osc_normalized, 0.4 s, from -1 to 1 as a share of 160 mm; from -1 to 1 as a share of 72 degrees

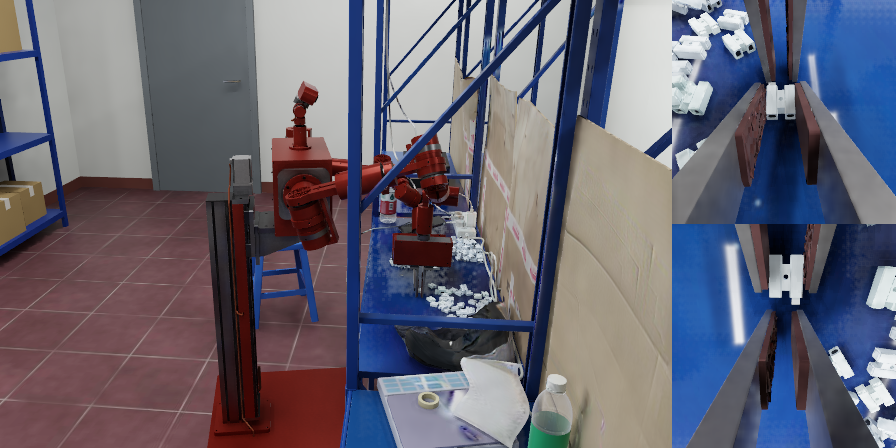R 381 -235 13, -2 1 -100, 98 -18 -2, 8. L 388 -197 16, -15 -78 -61, -98 19 0, 16. Base. Camera -24 -1786 804, 10 93 -34, 99 -10 0

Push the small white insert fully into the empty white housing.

[0.012, 0.060, -0.003, -0.005, -0.003, 0.001, 0.86, 0.000, 0.000, 0.000, 0.000, 0.000, 0.000, 0.83, 0.000, 0.000, 0.000]
